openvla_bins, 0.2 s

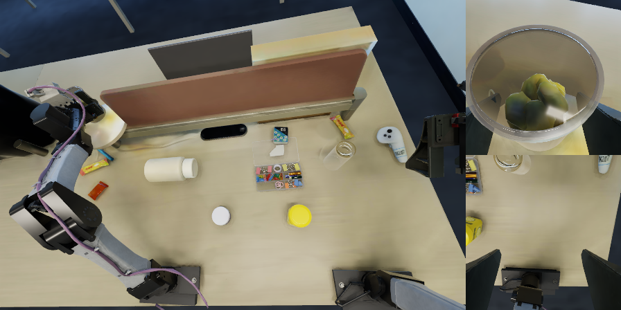R 393 10 366, 10 -10 99, 99 -9 -11, 87. L -560 -185 711, -40 -75 52, 89 -45 4, 83. Camera 715, -15 -37 -92

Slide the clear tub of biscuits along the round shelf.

128 128 128 128 128 128 254 129 133 131 124 131 129 188
